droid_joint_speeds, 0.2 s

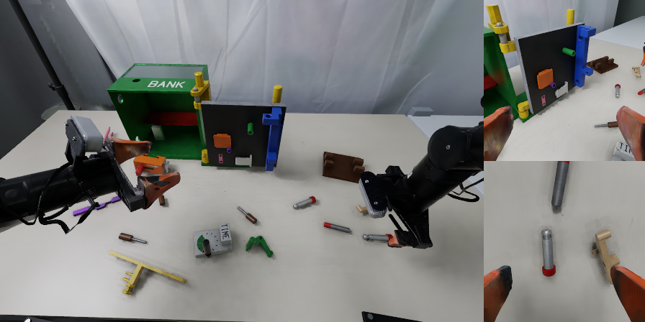R joints -6 86 -37 -2 42 -87, 232 -322 67, 10 -3 -99, 99 -12 11, 99. L joints 10 78 -18 68 -57 -35, 277 145 195, 63 -73 -26, -76 -65 -2, 99. Camera -14 -12 481, 72 0 -70, 0 -100 0

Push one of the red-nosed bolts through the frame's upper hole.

[-0.08, 0.04, -0.07, -0.09, 0.17, -0.06, 0.00, 0.00, 0.00, 0.00, 0.00, 0.00, 0.00, 0.00]
